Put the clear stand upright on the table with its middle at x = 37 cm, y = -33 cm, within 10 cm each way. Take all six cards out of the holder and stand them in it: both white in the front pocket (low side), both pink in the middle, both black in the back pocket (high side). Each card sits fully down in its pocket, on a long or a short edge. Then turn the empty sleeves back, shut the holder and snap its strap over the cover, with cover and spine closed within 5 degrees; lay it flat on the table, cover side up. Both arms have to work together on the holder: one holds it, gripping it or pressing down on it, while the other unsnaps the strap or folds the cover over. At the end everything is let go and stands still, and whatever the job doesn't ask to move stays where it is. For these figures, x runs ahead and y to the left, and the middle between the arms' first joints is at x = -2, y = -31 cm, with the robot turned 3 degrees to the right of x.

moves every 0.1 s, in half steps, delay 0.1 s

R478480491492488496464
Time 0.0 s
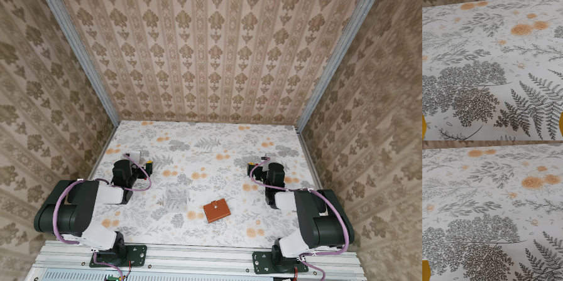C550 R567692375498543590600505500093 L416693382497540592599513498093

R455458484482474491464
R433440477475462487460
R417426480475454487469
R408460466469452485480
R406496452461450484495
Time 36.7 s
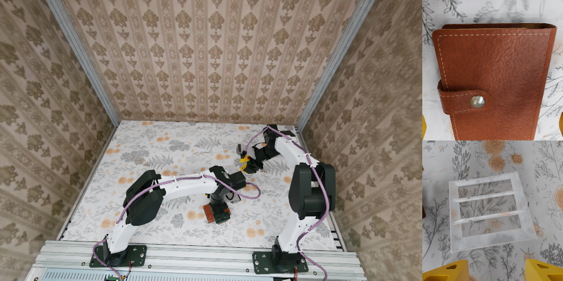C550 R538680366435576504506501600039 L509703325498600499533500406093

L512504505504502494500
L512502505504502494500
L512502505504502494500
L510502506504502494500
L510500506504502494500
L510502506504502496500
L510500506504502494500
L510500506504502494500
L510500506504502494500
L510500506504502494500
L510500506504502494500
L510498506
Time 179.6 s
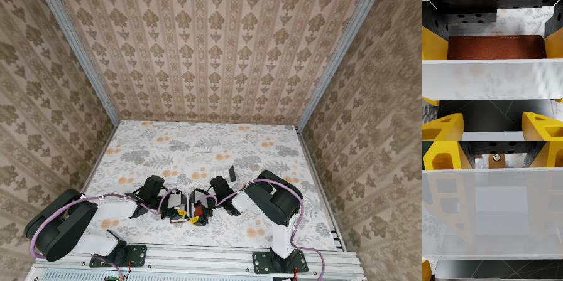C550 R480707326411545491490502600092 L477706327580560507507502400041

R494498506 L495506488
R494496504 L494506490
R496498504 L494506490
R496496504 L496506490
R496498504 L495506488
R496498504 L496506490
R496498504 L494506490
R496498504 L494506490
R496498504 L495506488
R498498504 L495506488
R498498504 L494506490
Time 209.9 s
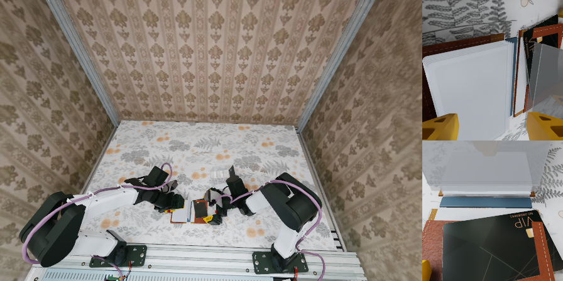C550 R496708328412548497498501600092 L470704326557582498582442495048

R490484504502496510500 L494506496
R490484504500496510500 L494506496
R490484504500498510500 L494506496
R490484504500496510500 L494506496
R490484504502496510500 L494506496
R490484504500496510500 L494506496
R490484504500498510500 L494506496
R490484504500498510500 L494506496
R490484504500496510500 L494506496
R490484504500496510500 L494506496
R490484504500496510500 L494506496
R490484504502496510500 L494506496
R490484504500496510500 L494506496
R490484504502498510500 L494506496
R490484504502498510500 L494506496
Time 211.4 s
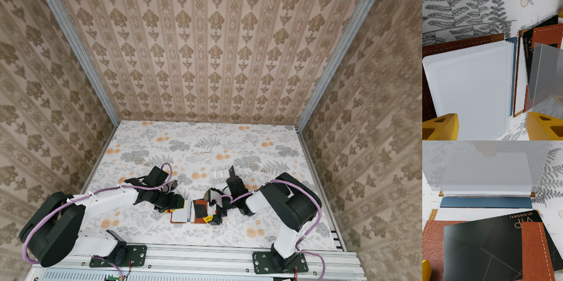C550 R496708328412548497498502600092 L470704326558582498582442495048

R490484504502498510500 L494506496
R490484504502498510500 L494506496
R490484504502498510500 L494506496
R490484504502498510500 L494506496
R490484504502498508500 L494506496
R490484504502498508500 L494506496
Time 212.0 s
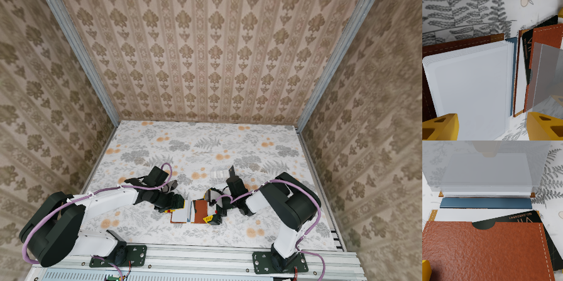C550 R496708328412548497498502600092 L470704326558582498582442495048

R490484504502498508500 L494506496
R492484504502498508500 L494506496
R492484504502498508500 L494506496
R490484504502498508500 L494506496
R492484504502498508500 L494506496
R490484504502498508500 L494506496
R490490504502498508500 L494506496
R492494504502498508500 L494506496
R492498504502498508500 L494506496
R492504504502498508500 L494506496
R492504504502498506500 L494506496
R494502504 L494506496
R496502506 L494506496
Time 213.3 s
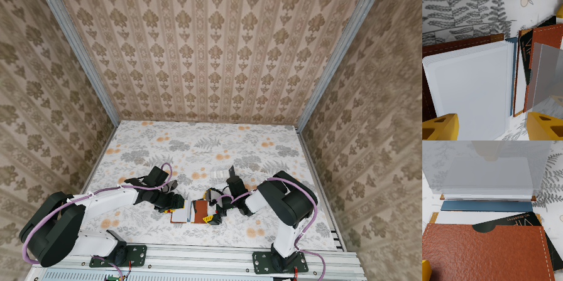C550 R496708328410544495496502600092 L470704326558582498582442495048

R496504506 L494506496
R496502506 L494506496
R496502506 L494506496
R496504506 L494506496
R496502506 L494506496
R496502506 L494506496
R496504506 L494506496
R496502504 L494506496
R496502504 L494506496
R496504506 L494506496
R494502506 L494506496
R490502504 L494506496
R490502506 L494506496
R492502506 L494506496
R492502506 L494506496
R492502506 L494506496
R492502506 L494506496
R492502506 L494506496
R492502506 L494506496
R492502506 L494506496
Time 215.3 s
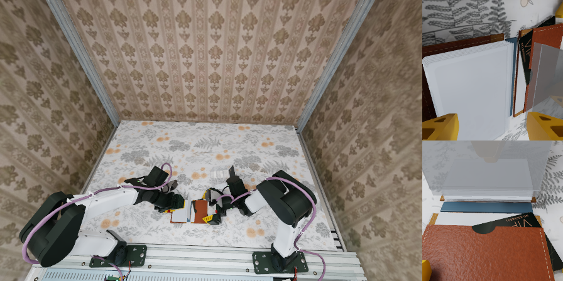C550 R495708328410543495496502600092 L470704326558582498582442495048

R494502504 L494506496
R494502504 L494506496
R496502504 L494506496
R496502504 L494506496
R496502504 L494506496
R496502504 L494506496
R496502504 L494506496
R496502504 L494506496
R496502504 L494506496
R496502504 L494506496
R496502504 L494506496
R496502504502502498495 L494506496
R496502504502502498495 L494506496
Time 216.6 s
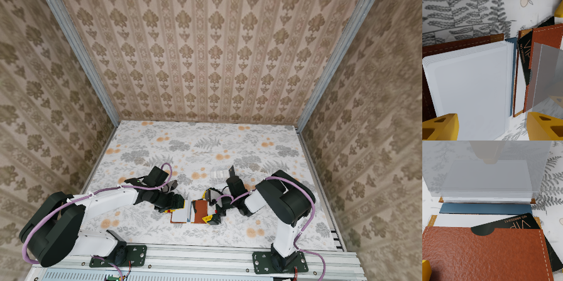C550 R495708328410543495496502600091 L470704326558582498582442495048

R496502504502502498495 L494506496
R498502506502502498495 L492506496
R498502506502502498495 L494506496
R500502508502502498495 L494506496
R500502508502502498495 L494506496
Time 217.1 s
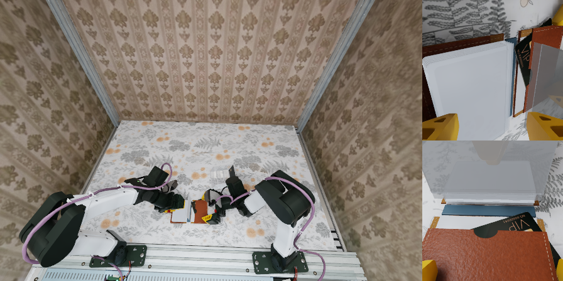C550 R494708328410543495495502600083 L470704326558582498582442495048

R500502510502504498495 L492506496
R502502508502502498495 L492506496
R502502506504502498495 L494506496
R502502506 L494506496
R502502504 L494506496
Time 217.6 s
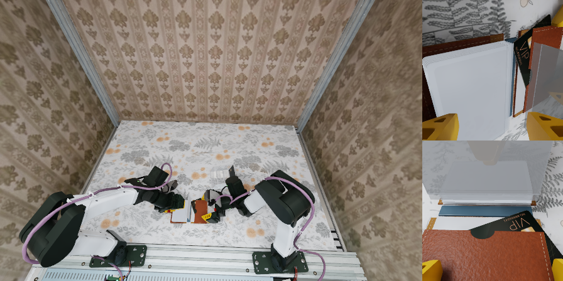C550 R494708328410543496496503600076 L470704326558582499582442495048

R502502504 L494506496
R502502504 L494506496
R502502504 L494506496
R502502504 L494506496
L494506496
L494506496
L494506496
L494506496
L494504496
L494506496
L494506496
L494506496
L494506496
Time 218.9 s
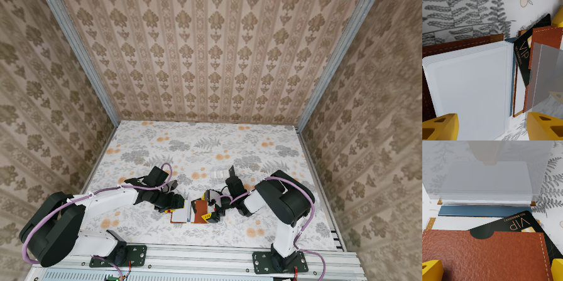C550 R494708328410543496496501600075 L470704326558582499582442495048

L494504496
L494506496
R502488502 L494506496
R502476502 L494506496
R502464502 L494506496
R500452500 L494506496
R498454500 L494506496
R492456498498498508500 L494504496
R490460496499496512500 L494504496
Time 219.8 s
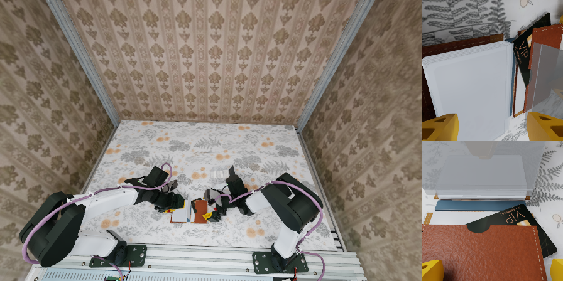C550 R496707329413549499499500600075 L470704326558582499582442495048

R488460497499494514500 L494506496
R486458497499494514500 L494504496
R486458497499494514500 L494506496
R486456499499494514500 L494506494
R486456499501494516500 L494506496
